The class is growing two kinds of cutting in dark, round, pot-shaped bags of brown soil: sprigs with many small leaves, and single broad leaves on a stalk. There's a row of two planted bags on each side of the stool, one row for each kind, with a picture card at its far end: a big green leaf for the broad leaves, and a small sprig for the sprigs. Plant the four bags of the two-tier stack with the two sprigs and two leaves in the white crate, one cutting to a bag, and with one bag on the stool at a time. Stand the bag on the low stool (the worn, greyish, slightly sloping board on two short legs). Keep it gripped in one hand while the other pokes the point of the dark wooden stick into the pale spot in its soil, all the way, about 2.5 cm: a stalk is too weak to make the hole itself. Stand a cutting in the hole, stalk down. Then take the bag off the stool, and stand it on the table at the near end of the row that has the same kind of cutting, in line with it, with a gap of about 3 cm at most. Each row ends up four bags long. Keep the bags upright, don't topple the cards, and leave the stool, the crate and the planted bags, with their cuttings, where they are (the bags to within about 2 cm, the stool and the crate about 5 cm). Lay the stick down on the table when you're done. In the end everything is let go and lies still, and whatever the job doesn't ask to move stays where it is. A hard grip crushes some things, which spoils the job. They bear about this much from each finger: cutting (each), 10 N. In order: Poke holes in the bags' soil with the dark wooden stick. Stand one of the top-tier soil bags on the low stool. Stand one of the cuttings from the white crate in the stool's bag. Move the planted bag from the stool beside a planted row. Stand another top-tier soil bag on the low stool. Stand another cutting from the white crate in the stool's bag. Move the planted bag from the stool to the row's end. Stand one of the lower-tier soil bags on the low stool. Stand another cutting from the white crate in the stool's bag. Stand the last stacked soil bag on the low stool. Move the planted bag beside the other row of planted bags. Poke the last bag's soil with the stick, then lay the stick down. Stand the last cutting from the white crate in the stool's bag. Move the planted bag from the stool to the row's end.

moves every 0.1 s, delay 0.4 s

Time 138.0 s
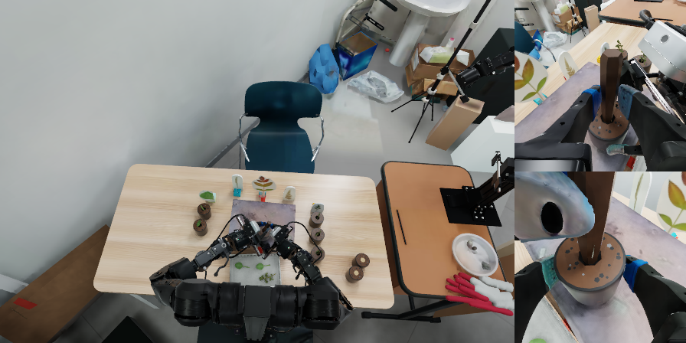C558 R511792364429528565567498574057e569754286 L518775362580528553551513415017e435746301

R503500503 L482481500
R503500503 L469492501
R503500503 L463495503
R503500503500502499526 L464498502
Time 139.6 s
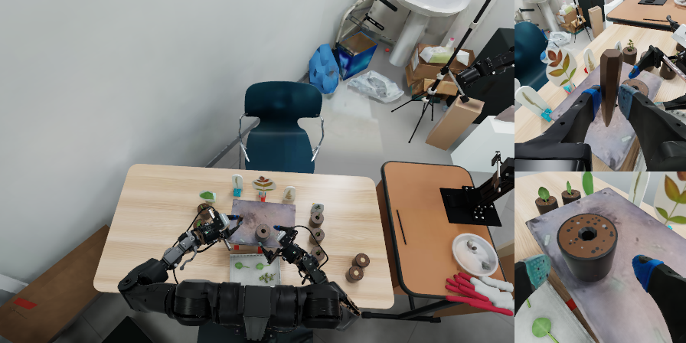C558 R518792359430531564567496574082e574751282 L494761362581527552551514415017e420730294

R508503485497489485500
R507504485497489485500
R506503486498489484500
R504504486498488484460
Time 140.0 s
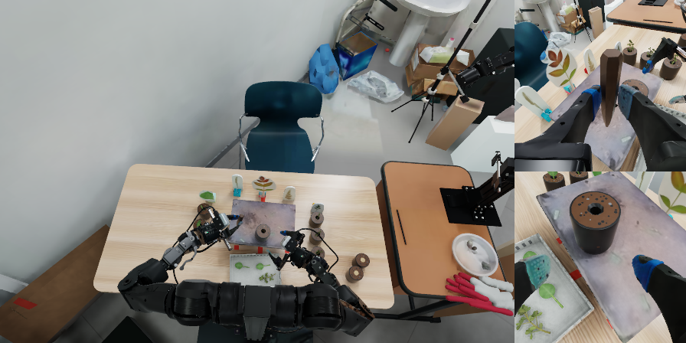C558 R524792352430542557559490580082e581746279 L494761363581527552551513415017e420730294

R503504486498488485460
R503506486498489485468
R502507487498489484488
R499507486498489484500e503495513
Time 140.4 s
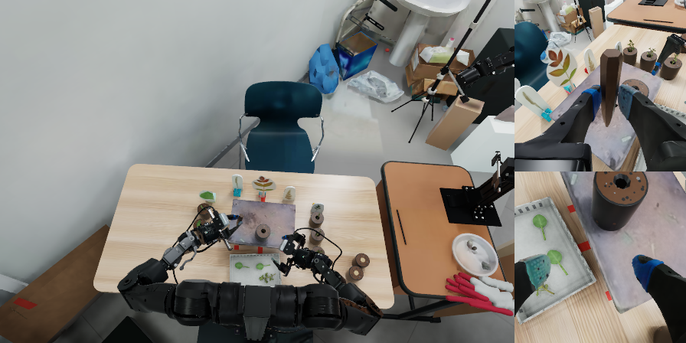C558 R527795346434560544544483588076e586741279 L493761363581527552551513415017e420730294

R498507487498489485500e502495516
R498508487498489485500
R497509488498489485500
R492509487497488485500
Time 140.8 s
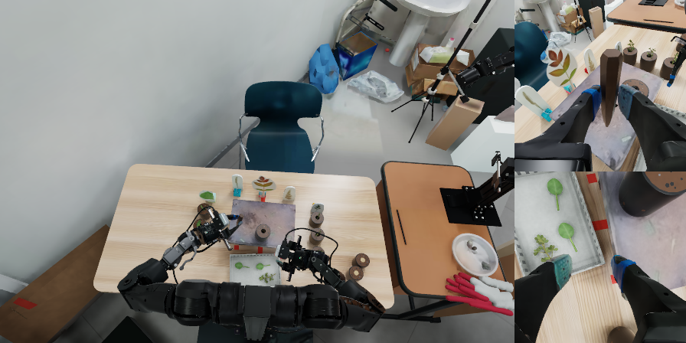C558 R528798340443576531526480595039e587740282 L493761363581527552551513415017e420730294

R490510487497489485500
R489511488498489486500e488505523
R488512487497488486500e487504526
R489512490498489485500
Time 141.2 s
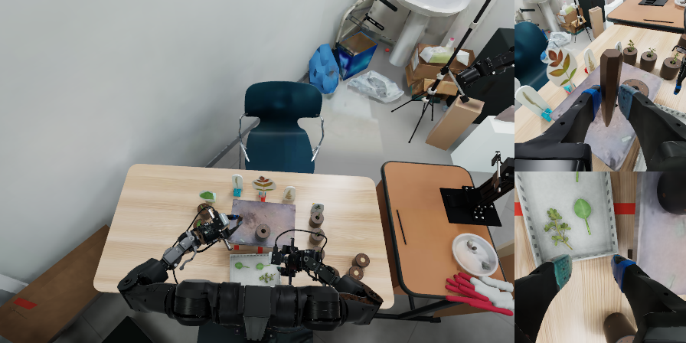C558 R529802335459589520507481598039e586740287 L493761363581527552551513415017e420730294

R489511491498491487500
R490509491498493492500
R493507494499494493500
R495507496499495493500e488503512
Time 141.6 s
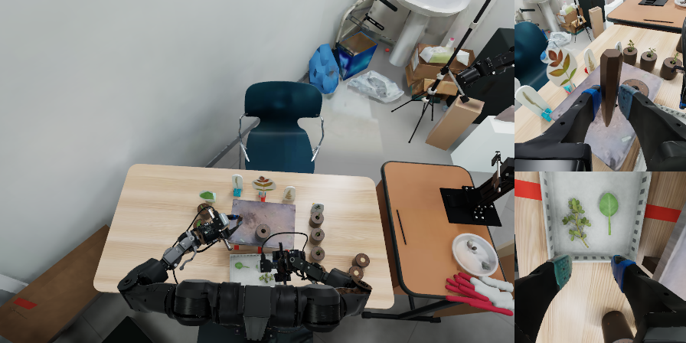C558 R525807330476597511488486598039e582743295 L493761363581527552551513415017e420730294

R493506495499495494500e489502512
R495505497499496495500
R495504497499497496500
R495504497499497496500
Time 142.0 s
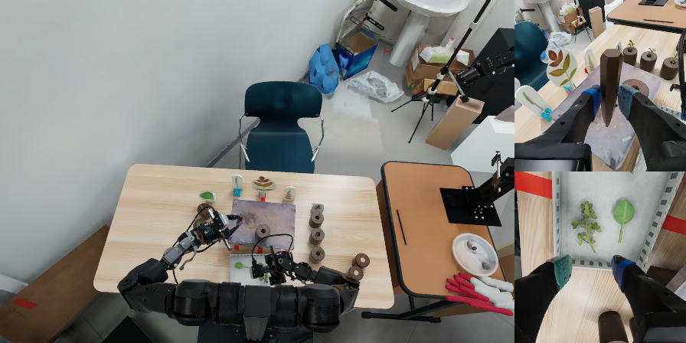C558 R522811327488599506478491597039e575747299 L493761363581527552551513415017e420730294

R495505496499496495500
R495504497499497496500
R497502499
hold
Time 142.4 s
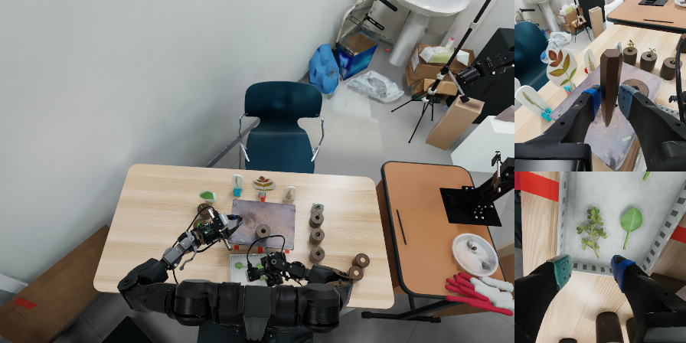C558 R521813325495600505473494596039e572748302 L493761363581527552551513415017e420730294

hold
hold
hold
R499502500
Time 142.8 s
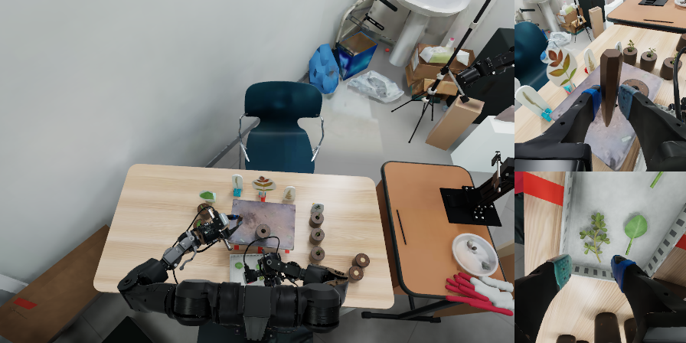C558 R520814324500600503470497595039e569749303 L493761363581527552551513415017e420730294

R499505500499501501500
R499507501
R500508501499502500500
R499508501499502500500
R499508501498502500500
R500508501
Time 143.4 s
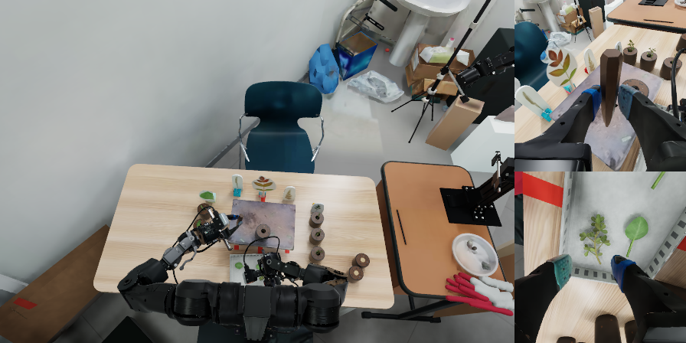C558 R519815325499600502471497596039e568749303 L493761363581527552551513415017e420730294

R500508500499502500500
R500506500
R499505500
R499505499
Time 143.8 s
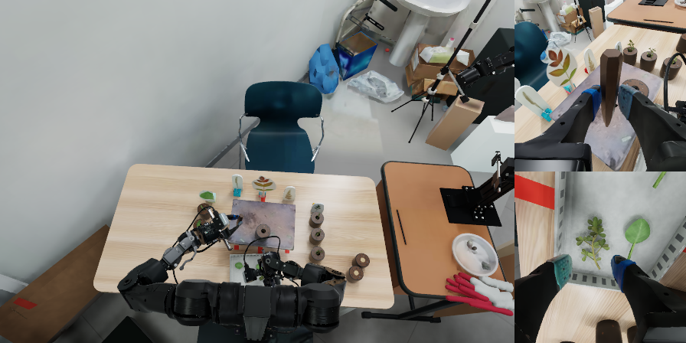C558 R519818325499600501473499596039e567750303 L493761363581527552551513415017e420730294

R499507499
R499508499
R500507499
R500506499
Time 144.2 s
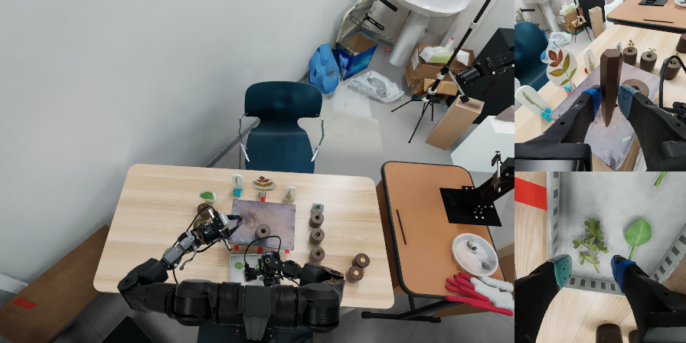C558 R520820326499600500474500597038e566750303 L493761363581527552551513415017e420730294

R499505499
R499505499
R499505499
R500505499e497504494
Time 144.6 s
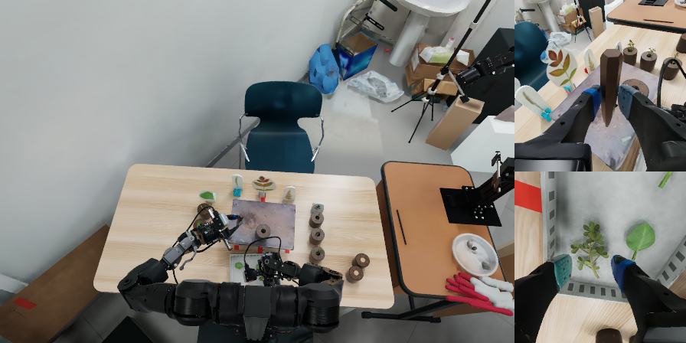C558 R520823326499600500474500596038e565750303 L493761363581527552551513415017e420730294

R499505499e497504494
R500500500500500500500
R500500500
R500500500
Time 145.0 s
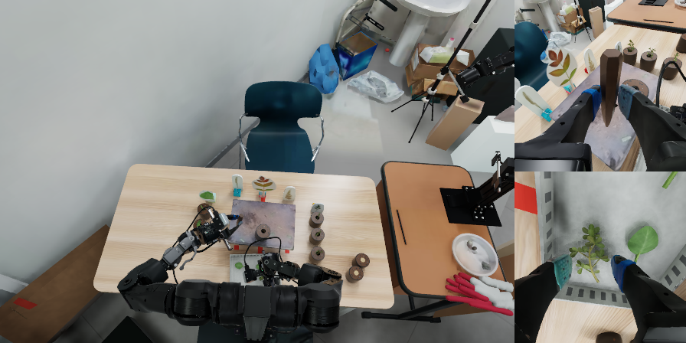C558 R519824326500600500473500596038e564751303 L493761363581527552551513415017e420730294

R500500500
R500500500500500500495
R501500499500500500495
R500500500500500500495
R501500499500500500495
R501500500500500500495
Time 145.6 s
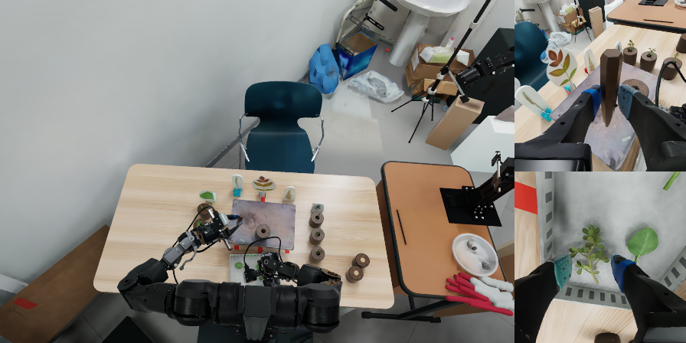C558 R519824326500600500473500596038e564751303 L493761363581527552551513415017e420730294

R500500500500500500495
R501500500500500500495
R500500500500500500495
R501500500500500500495
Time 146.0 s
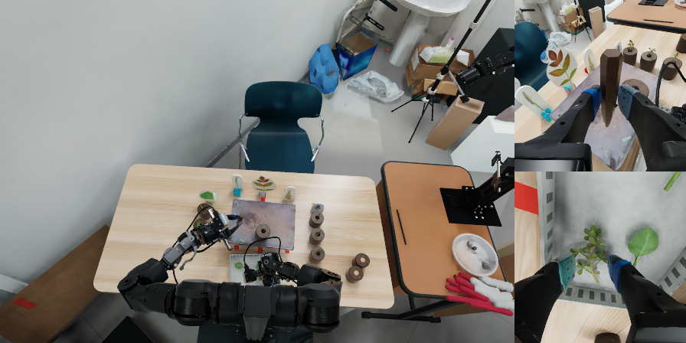C558 R519824326500600500472500596031e564751302 L493761363581527552551513415017e420730294

R501500500500500500495
R500500500500500500495
hold
hold
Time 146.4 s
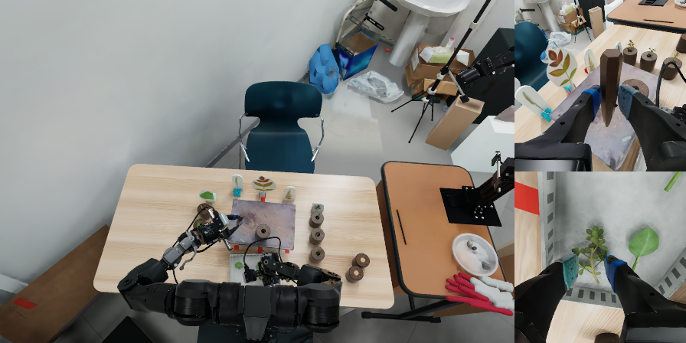C558 R519824326500600500472500596024e564751302 L493761363581527552551513415017e420730294

hold
R500492500
R500485499
R499479499
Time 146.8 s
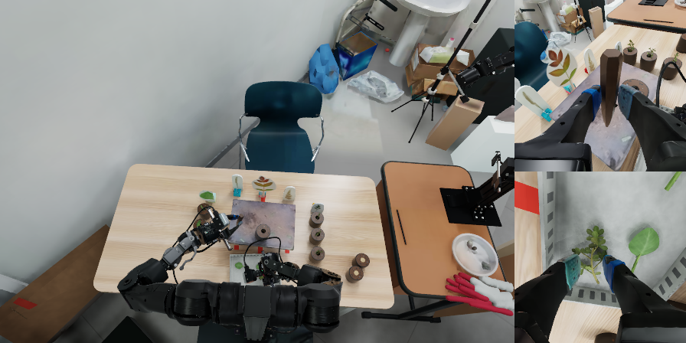C558 R519824326500600500472500596021e564751302 L493761363581527552551513415017e420730294

R499477498
R499485499
R499494500
hold
hold
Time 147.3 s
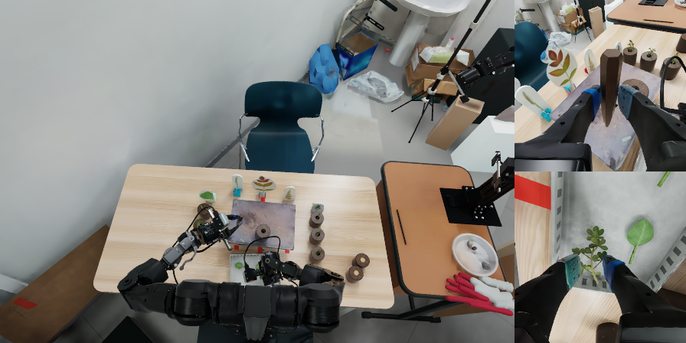C558 R520819325500600500473500596021e566751302 L493761363581527552551513415017e420730294

hold
R500493502500502503500
R500487505501503506500
R499477509503506512500
R497470511503508516500
R497466513503509517500e528480501
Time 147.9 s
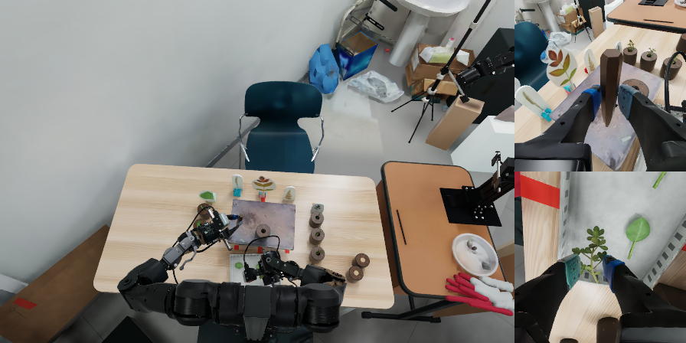C558 R519816325499600500473500596021e568750302 L493761363581527552551513415017e420730294

R497466513503508518500e527478501
R498467515505508518500
R498469514504509518500
R498470513504509518500
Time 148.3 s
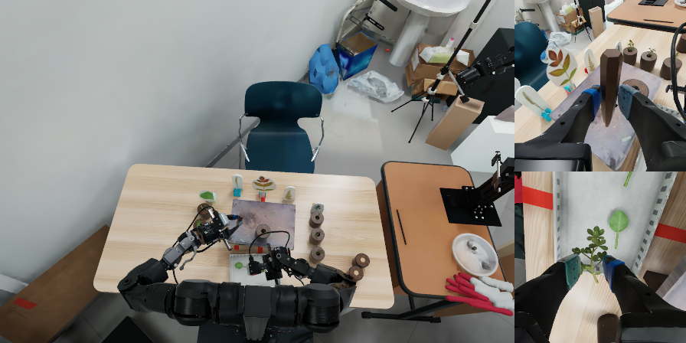C558 R519807328482598503482493598021e575746300 L493761363581527552551513415017e420730294

R498473512503509517500e518481492
R498475513503509517500e516482493
R499476514504508517500
R499478513503509518500
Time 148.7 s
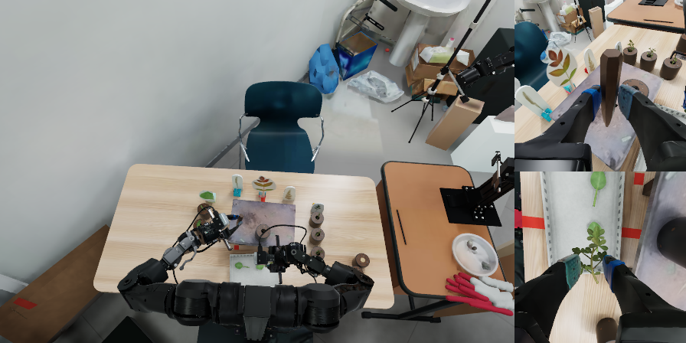C558 R518794334459590513496485599021e584739298 L493761363581527552551513415017e420730294

R500480512503509518500
R500483512503509517500
R500485513503509517500
R500487514502510517500
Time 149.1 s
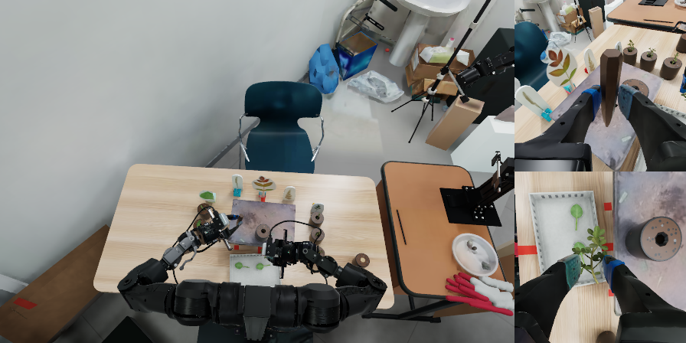C558 R517784339440577523513480597021e590733294 L493761363581527552551513415017e420730294

R501489514502510517500
R501491513503509517500
R502493513503509517500
R501494514502510517500
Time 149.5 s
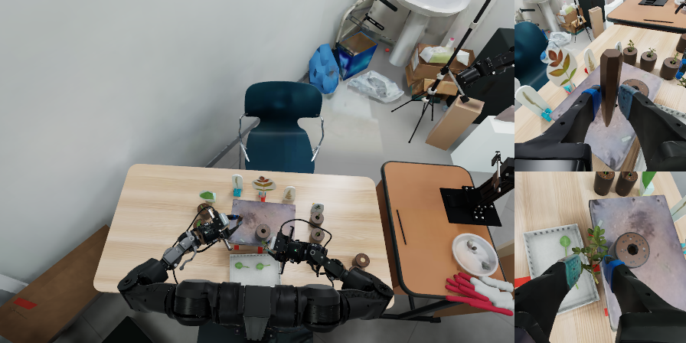C558 R516776343426558534529481594021e592731289 L493761363581527552551513415017e420730294

R499495514502509518500
R498497513503509518500
R500499513503510518500
R500501512502509517500
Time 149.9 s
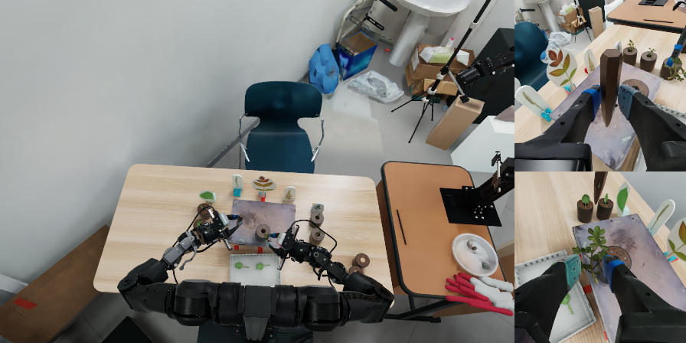C558 R516771349420537547544485588021e592732287 L493761363581527552551513415017e420730294

R500503512501508515500
R500503509501506511500
R500503508501506510500
R500503508502506510500
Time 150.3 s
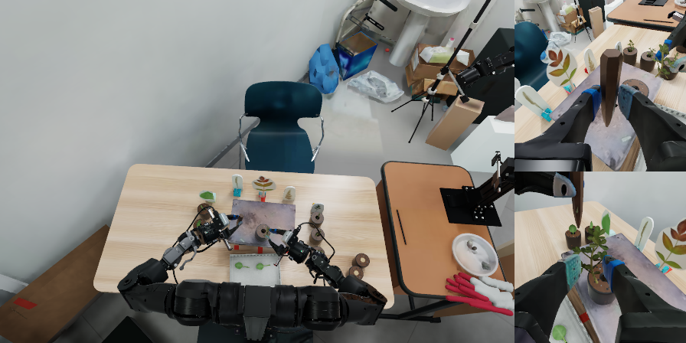C558 R516769354419514557557493582021e588737286 L493761363581527552551513415017e420730294

R499503508502506511500
R500503505501504506500
R500502504500503505500
R500501505501503506500
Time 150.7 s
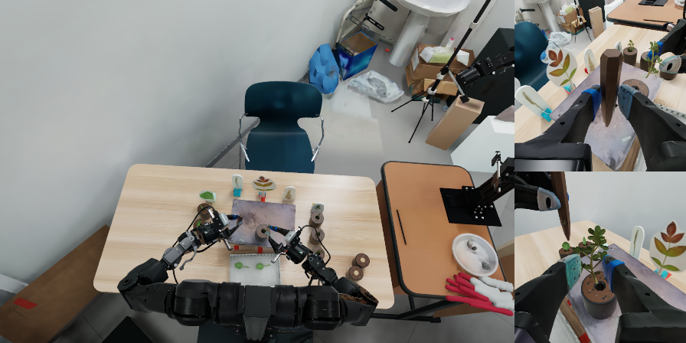C558 R516770357423499564564501577021e584743286 L493761363581527552551513415017e420730294

R499501504500502505500
R499501502
hold
hold
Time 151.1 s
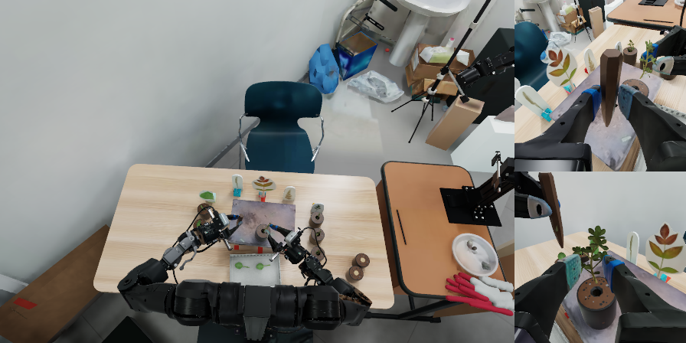C558 R516770359427491568568506573021e581746286 L493761363581527552551513415017e420730294

hold
hold
hold
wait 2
R497508500
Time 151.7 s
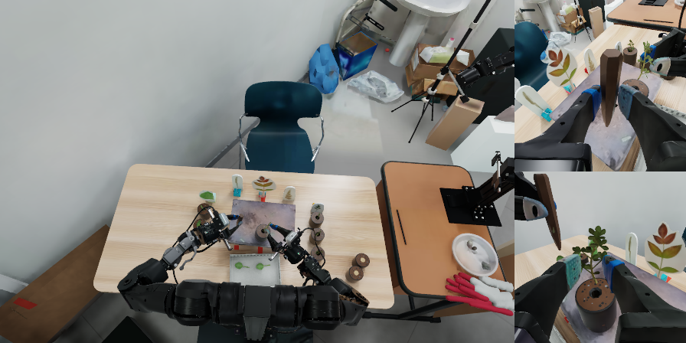C558 R516771360428489569568508573021e579747286 L493761363581527552551513415017e420730294

R494517500
R494522501
R496521501
R499518502
R498517501
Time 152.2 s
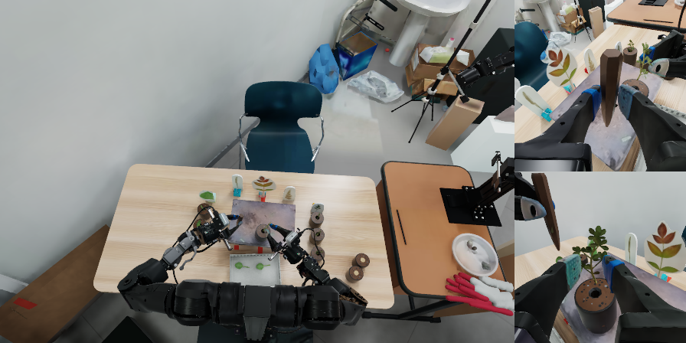C558 R516772360429488569569509572021e578748287 L493761363581527552551513415017e420730294

R499511500500500499514
R499505499500500499514
R499501500501500499509
hold
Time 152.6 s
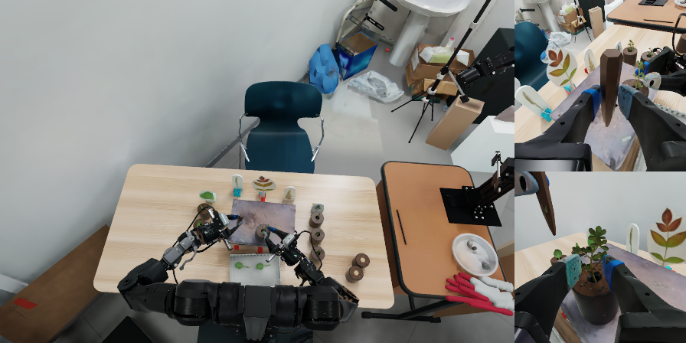C558 R515780361429488569569509572021e573751289 L493761363581527552551513415017e420730294

hold
hold
hold
R499500500498499497540
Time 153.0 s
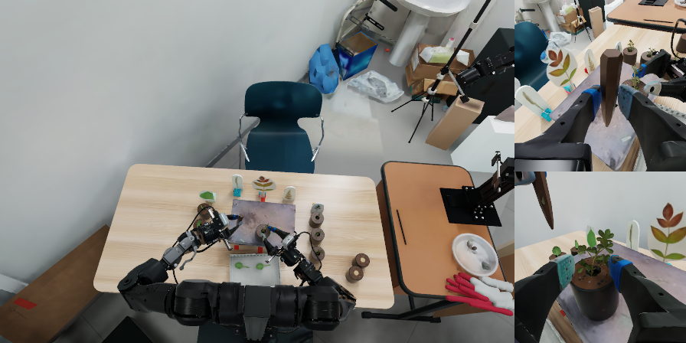C558 R515782361429488570569509572034e572752289 L493761363581527552551513415017e420730294

R499501501497499495540
R499500502495500492537
R499501503493501488518
R497499503493500487507
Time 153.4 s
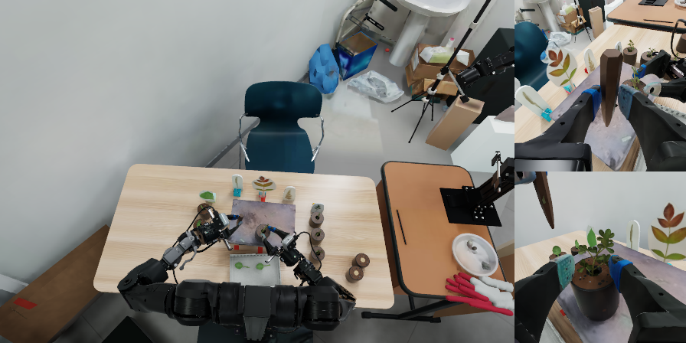C558 R514782361429489569569508572040e572751289 L493761363581527552551513415017e420730294

R497500503492500486500
R497501503492500486500
R497498504493500487500
R497510504496500491500
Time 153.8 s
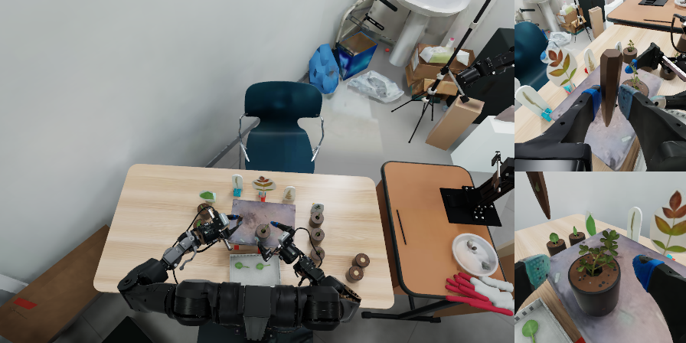C558 R513783362428505569569505572083e576749289 L493761363581527552551513415017e420730294

R498522504498500496500
R499528502
R498524501
R499512501500499499461
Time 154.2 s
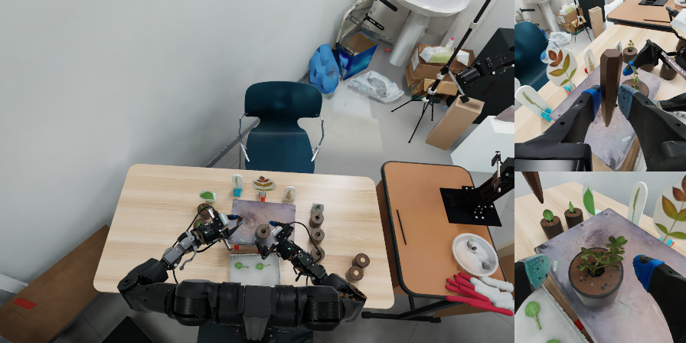C558 R511785363431526567570501572083e578747290 L493761363581527552551513415017e420730294

R499504500500499499461
R500499500500500500474
R500500500500500500488
R500500500500500500488
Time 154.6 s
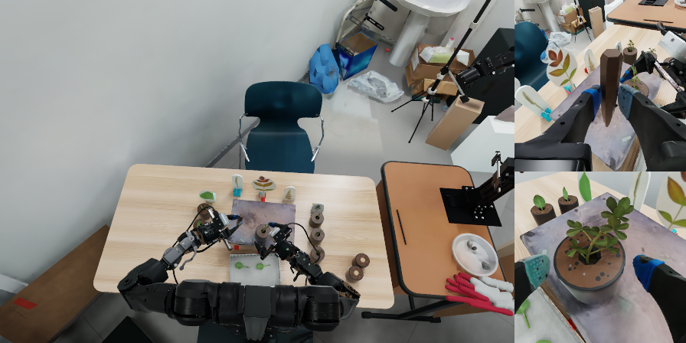C558 R511793364432529567570500571077e575749292 L493761363581527552551513415017e420730294

R500500499500500500488
R500490499
R501480499
R511481489500504501490
R521488480500509501490e516493470
R522498473498510500490e514493467
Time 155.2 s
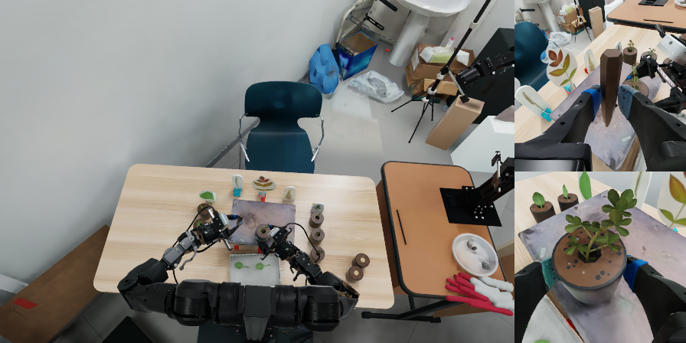C558 R511793364432530567570499572058e575749291 L493761363581527552551513415017e420730294

R522501473498510500490
R525500476500510501490
R528501476500511500490
R518500484500507500490
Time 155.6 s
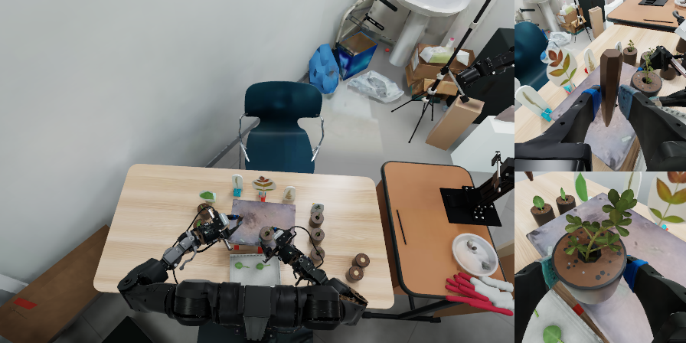C558 R516789358437532571575500567058e579747285 L493761363581527552551513415017e420730294

R518502486499506500490
R525502486500509501490
R533507482499511499490
R520505487499507500490
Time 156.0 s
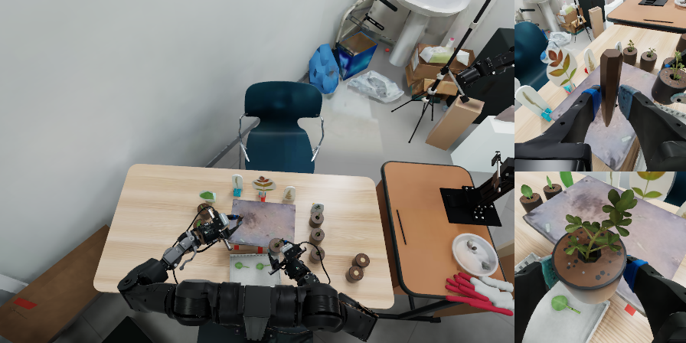C558 R525791348447534578583501556058e584743275 L493761363581527552551513415017e420730294

R521505490500507500490
R528506491501509500490
R536512487499511498490
R524508491499507498490
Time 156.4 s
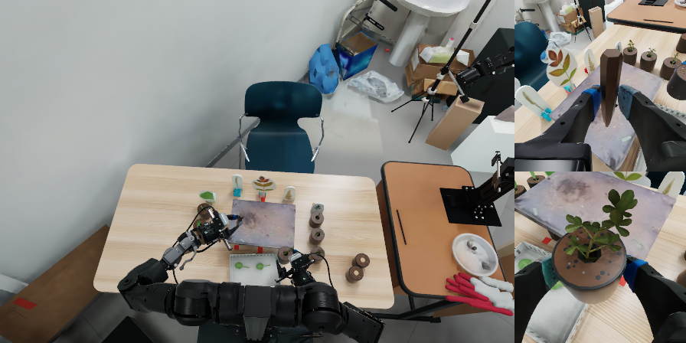C558 R534794341456537582589502546058e586739270 L493761363581527552551513415017e420730294

R523507494500506499490
R528508496501508499490
R537514493499511498490e496500489
R523509494499506499490e496500491
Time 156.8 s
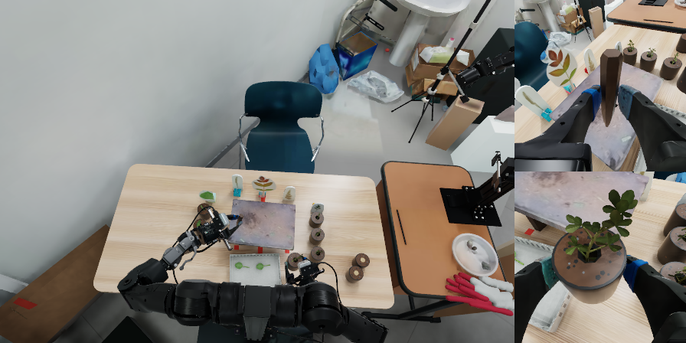C558 R543797337467538586594502535058e586737266 L493761363581527552551513415017e420730294

R521509497500506500490
R526512499500508500490
R535517498499510499490
R529522499500508500490
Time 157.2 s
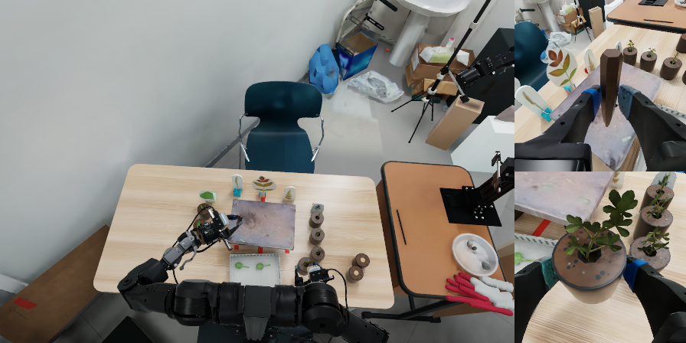C558 R554802334477540589597500525058e586736263 L493761363581527552551513415017e420730294

R522527501501506500490
R512526502501504500490
R505521502
R500510502501500500526
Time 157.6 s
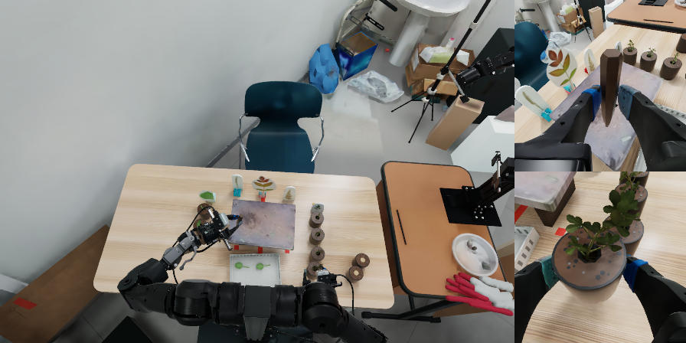C558 R564808332486542590599501515058e584738262 L493761363581527552551513415017e420730294

R500502502501500500526
R500500501501500500518
hold
hold
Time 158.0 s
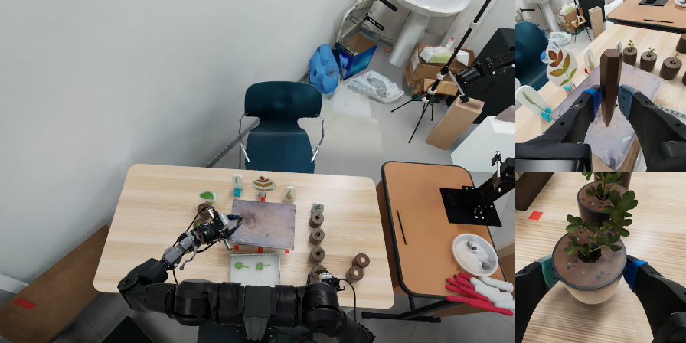C558 R569817331490542590599500510060e579745264 L493761363581527552551513415017e420730294

hold
hold
R500495491
R502490483
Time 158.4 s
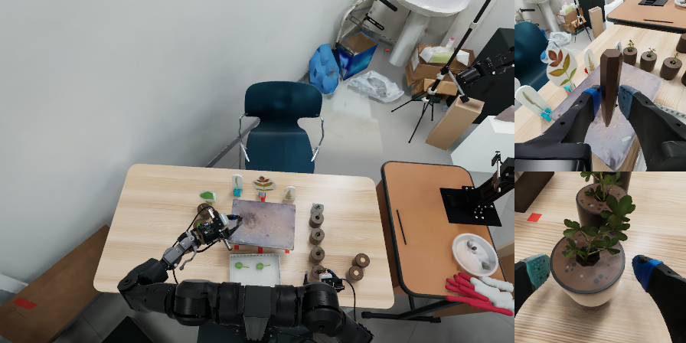C558 R569817332491541591599500510081e578745265 L493761363581527552551513415017e420730294

R506485473499500499507
R511482469499501499507
R510483471
R517491473499505499500
R526495475499508499500
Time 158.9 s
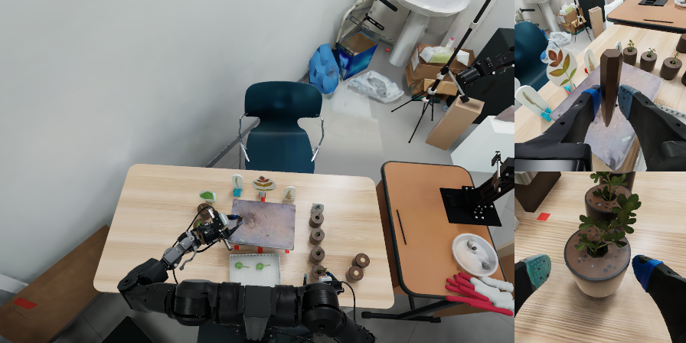C558 R568815328489540591599501511083e579743262 L493761363581527552551513415017e420730294

R531498474499509498500
R536498481499510498500
R539498488499511499500
R539496493499511499500
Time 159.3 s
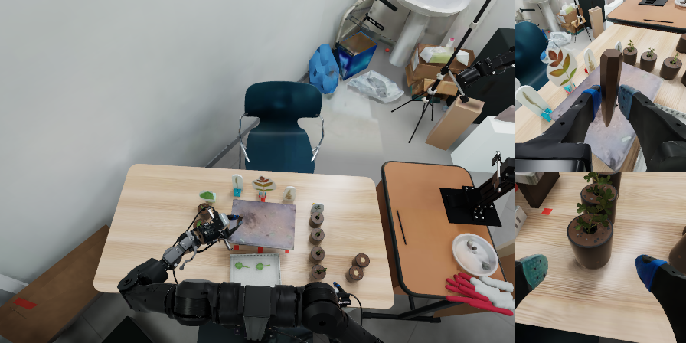C558 R572810317493541591600502507088e583736257 L493761363581527552551513415017e420730294

R536495500500509499500
R529495505500507499500e500498498
R524496508500506499500e500499498
R520496506500505499500
